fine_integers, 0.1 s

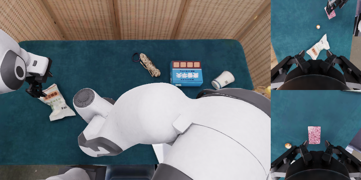R 271 168 47, -7 2 -100, -87 -48 5, 66. L 393 398 202, 0 -2 -100, -100 -1 0, 85. Camera 133 -20 868, 37 5 -93, 9 -100 -2
27138,16841,4726,26854,-15856,-1058,6587,39342,39782,20204,22214,-22015,188,8488

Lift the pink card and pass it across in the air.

27269,16910,4599,26866,-15885,-971,6600,39342,39782,20204,22207,-22013,185,8487
